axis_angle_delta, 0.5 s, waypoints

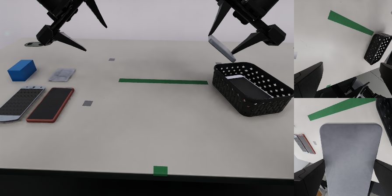R 341 -168 155, -15 60 -79, -34 -78 -53, 70. L 361 158 158, -3 -69 -72, 37 -68 63, 79. Camera -100 10 302, 81 1 -59, 2 -100 1

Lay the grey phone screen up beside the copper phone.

right position: -1.1 7.0 2.9; rotation: 0.74 0.23 -0.63 35.3; gripper: 5.9
left position: -5.1 -8.8 6.5; rotation: -0.83 0.48 0.27 31.7; gripper: 8.0
